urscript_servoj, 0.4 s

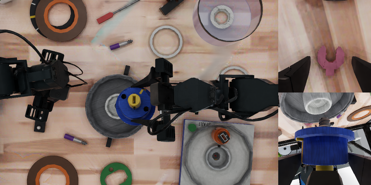R joints 0 94 51 14 -7 11, -21 10 163, -12 87 -48, -98 -1 22, 74. L joints 8 76 31 -30 6 23, 16 226 25, -7 -25 -97, -97 26 0, 53. Camera 4 6 856, 0 0 -100, 1 -100 0
servoj([0.0015, 1.6345, 0.8949, 0.2405, -0.1173, 0.1869]) # right
rq_move(19) # right
servoj([0.1444, 1.3192, 0.5415, -0.5225, 0.1035, 0.4034]) # left
rq_move(87) # left

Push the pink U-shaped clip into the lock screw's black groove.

rq_move(152) # right
servoj([0.1415, 1.3532, 0.5248, -0.4770, 0.1052, 0.4123]) # left
rq_move(85) # left
